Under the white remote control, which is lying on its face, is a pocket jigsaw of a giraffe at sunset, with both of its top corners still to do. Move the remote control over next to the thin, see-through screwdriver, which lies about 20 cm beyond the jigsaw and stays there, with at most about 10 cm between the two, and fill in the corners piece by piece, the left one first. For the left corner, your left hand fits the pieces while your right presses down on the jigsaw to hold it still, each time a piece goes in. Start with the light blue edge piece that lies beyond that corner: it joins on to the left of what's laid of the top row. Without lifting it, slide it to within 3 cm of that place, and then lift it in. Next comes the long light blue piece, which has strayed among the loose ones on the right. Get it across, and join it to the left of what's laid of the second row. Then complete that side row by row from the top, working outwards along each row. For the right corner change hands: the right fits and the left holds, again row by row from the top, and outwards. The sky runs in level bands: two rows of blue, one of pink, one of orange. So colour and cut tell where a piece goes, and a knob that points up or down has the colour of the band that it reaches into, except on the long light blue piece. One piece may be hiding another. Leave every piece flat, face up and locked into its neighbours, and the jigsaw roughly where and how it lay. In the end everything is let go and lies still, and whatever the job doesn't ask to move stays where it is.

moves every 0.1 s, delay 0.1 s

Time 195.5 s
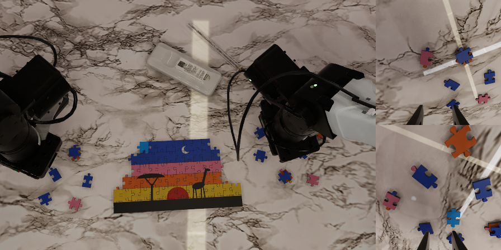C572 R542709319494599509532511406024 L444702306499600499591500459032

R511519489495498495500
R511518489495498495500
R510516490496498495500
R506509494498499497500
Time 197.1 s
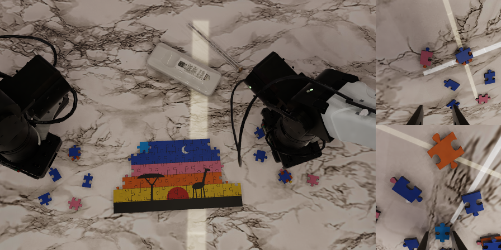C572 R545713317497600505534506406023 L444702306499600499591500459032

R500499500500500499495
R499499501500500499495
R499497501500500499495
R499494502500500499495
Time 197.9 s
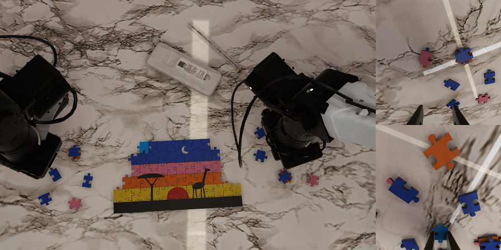C572 R545713316497600504534505406013 L444702306499600499591500459032

R499483502501500500508
R499472502
R489463507501497500500
R478455512502494501500
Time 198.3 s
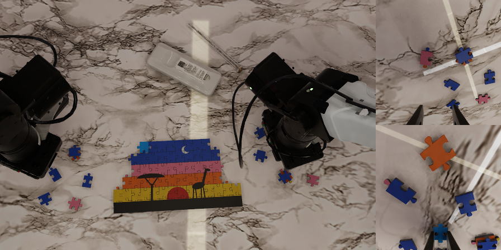C572 R546711316499600503534503406013 L444702306499600499591500459032

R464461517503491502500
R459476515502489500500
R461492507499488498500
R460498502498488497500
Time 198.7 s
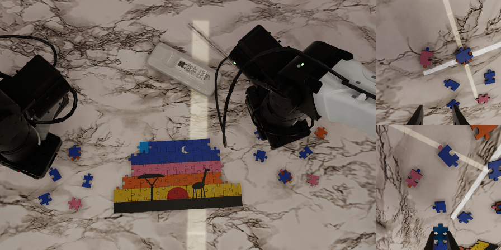C572 R534703323496600506542507409014 L444702306499600499591500459032

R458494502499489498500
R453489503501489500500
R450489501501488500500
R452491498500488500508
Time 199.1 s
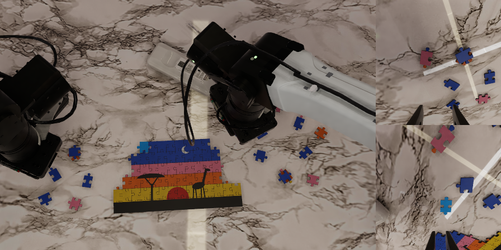C572 R521704324496600505551507414011 L444702306499600499591500459032

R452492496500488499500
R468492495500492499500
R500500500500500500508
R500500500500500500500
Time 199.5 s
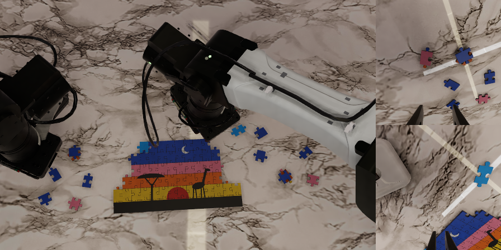C572 R509704324495600505559507420009 L444702306499600499591500459032

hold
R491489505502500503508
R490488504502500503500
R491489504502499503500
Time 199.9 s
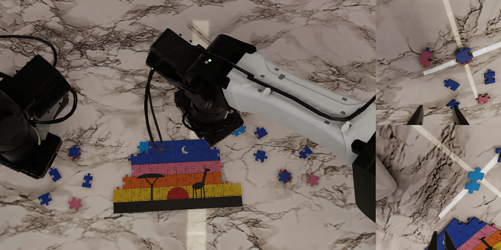C572 R511707324498600503558504419007 L444702306499600499591500459032

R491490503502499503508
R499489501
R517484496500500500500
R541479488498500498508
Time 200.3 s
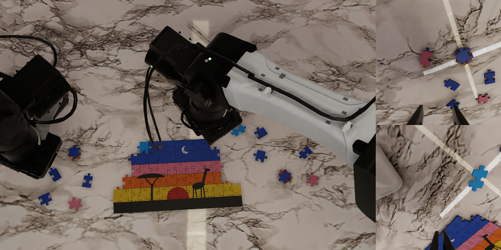C572 R511706324497600504559505419005 L444702306499600499591500459032

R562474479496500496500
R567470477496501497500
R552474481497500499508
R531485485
